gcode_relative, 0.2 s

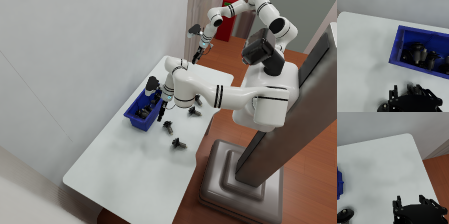R 387 -368 162, 24 -11 -97, -27 -96 4, 52. L 413 145 157, 21 13 -97, 23 -97 -8, 52. Camera 127 691 971, 25 -56 -79, -92 -40 0

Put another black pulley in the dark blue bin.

T1 G91 G1 X0.0 Y0.0 Z0.0 A0.0 B0.0 C0.0 S51.5
T2 G91 G1 X-49.2 Y8.6 Z-21.0 A2.6 B2.3 C1.6 S51.3
